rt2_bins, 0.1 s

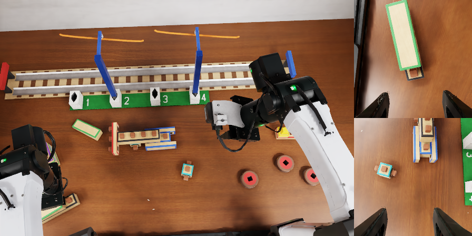R 273 -96 212, 3 55 -84, 100 3 6, 44. L 140 336 136, -10 18 -98, 97 26 -5, 50. Camera 29 22 899, 37 -1 -93, -4 -100 0

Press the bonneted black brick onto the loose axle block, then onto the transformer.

0 128 128 128 128 128 128 134 125 128 126 129 128 135 116
